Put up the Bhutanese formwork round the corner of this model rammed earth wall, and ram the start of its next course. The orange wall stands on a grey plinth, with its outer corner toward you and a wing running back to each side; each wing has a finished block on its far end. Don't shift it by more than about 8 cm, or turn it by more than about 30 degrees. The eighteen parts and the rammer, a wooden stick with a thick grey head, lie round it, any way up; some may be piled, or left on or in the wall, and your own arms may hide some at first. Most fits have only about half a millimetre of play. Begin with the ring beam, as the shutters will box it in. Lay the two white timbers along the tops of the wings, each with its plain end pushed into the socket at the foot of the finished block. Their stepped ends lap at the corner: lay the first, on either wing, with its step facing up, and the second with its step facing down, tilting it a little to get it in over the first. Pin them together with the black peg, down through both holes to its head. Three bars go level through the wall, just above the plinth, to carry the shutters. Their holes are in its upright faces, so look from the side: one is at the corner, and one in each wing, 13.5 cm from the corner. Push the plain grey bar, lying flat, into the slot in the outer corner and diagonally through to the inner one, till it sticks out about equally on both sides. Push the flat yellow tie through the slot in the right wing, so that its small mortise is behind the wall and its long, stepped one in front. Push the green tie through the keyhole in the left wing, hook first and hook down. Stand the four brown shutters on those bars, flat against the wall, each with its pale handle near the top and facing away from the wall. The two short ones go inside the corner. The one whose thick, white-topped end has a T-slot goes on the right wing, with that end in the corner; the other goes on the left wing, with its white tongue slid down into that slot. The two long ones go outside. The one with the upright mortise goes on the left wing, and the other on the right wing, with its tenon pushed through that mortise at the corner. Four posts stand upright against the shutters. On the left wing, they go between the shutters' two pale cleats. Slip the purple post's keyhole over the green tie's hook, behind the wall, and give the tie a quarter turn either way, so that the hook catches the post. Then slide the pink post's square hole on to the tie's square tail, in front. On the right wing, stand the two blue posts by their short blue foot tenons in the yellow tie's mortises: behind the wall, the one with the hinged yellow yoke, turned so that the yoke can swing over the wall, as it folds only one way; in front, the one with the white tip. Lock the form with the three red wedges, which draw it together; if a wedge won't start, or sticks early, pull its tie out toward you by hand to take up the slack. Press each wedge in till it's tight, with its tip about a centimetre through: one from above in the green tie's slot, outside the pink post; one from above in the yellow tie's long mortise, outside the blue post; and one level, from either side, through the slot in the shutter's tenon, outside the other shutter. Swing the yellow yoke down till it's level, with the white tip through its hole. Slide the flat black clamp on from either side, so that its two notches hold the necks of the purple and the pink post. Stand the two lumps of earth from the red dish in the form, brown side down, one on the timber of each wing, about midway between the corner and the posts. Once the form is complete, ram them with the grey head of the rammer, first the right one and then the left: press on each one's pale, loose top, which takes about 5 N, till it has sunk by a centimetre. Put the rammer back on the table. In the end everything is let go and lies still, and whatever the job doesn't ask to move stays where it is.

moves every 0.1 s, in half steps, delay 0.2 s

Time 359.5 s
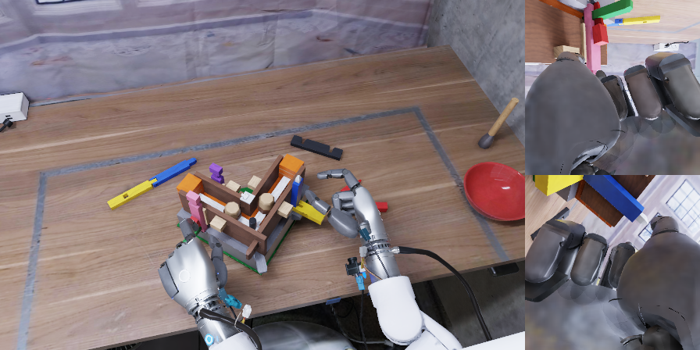C556 R529678357415512552447495415039e609663226 L474685333502562579420453538026e467665192

R488458524512480493485 L465438535490514498508
R489468522512482493493 L459440536494512501500
R490480524510484492500 L454444540494514501500
R488486524511482490500 L449456543488516499500
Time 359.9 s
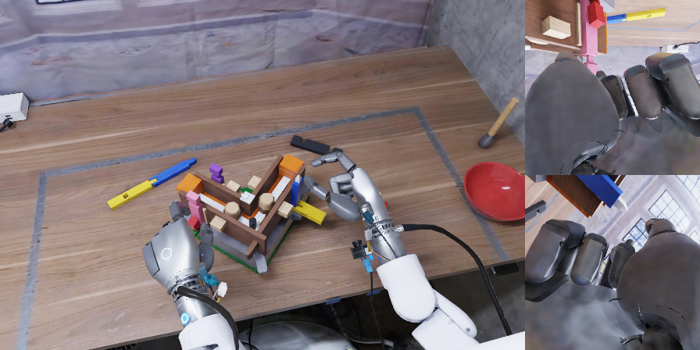C556 R526669360410512542458503409026e614662232 L470676338509567574423458548030e457665197

R490484526511480490500 L439448549487514501500
R495490519508490494500 L459458534495508503500
R495494519508490494500 L458466537495508503500
R487496520509484490500 L457484545484512498500
